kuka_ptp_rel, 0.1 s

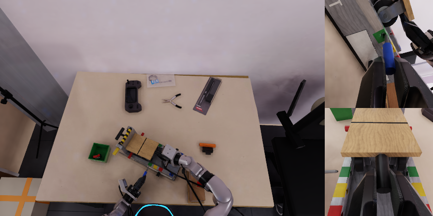R joints -80 -53 75 8 73 16 20, 354 11 113, 34 80 -50, 92 -39 0, 15. L joints -10 59 -58 -25 -109 -34 -16, 249 80 69, 84 -54 -5, -14 -30 94, 12. Camera 67 -24 1099, 48 3 -88, 5 -100 -1

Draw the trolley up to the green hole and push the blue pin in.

R: PTP_REL {A1 0.78, A2 -3.16, A3 -0.04, A4 -2.41, A5 0.07, A6 -0.65, A7 0.66}
R: GRIP(10.9)
L: GRIP(0.0)
